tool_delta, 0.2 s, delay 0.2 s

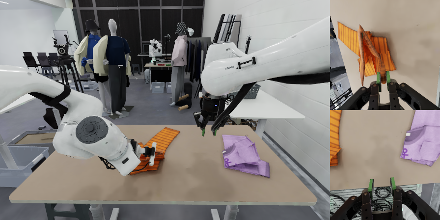R 179 356 577, 0 100 9, 100 0 -1, 37. L -133 460 530, 11 80 59, -6 60 -80, 12. Camera 563, 0 40 92, 100 1 0

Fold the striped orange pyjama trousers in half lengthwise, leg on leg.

R500500500500500500499 L501561516499506495489
